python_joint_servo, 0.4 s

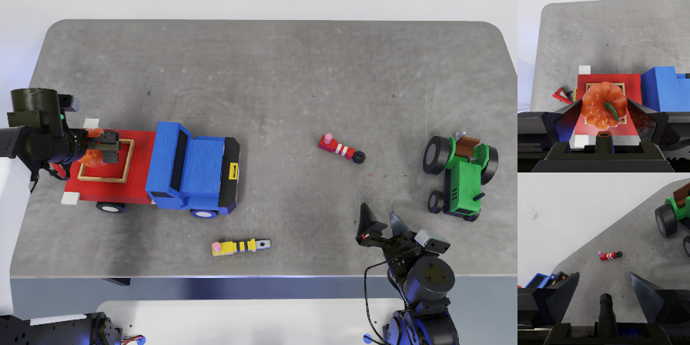R joints 7 1 0 -12 -4 38, 235 -260 117, 95 17 -27, -3 -80 -59, 88. L joints 4 83 73 -49 5 7, 364 319 180, 49 -4 -87, -7 -100 0, 77. Camera 9 -5 835, 41 -1 -91, -1 -100 1
right.servo_j([0.114, 0.019, 0.006, -0.213, -0.068, 0.662])
right.gripper.move(0.088)
left.servo_j([0.079, 1.447, 1.281, -0.857, 0.081, 0.125])
left.gripper.move(0.077)

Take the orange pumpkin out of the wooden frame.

left.servo_j([0.193, 1.612, 1.487, -0.885, 0.153, 0.198])
left.gripper.move(0.058)
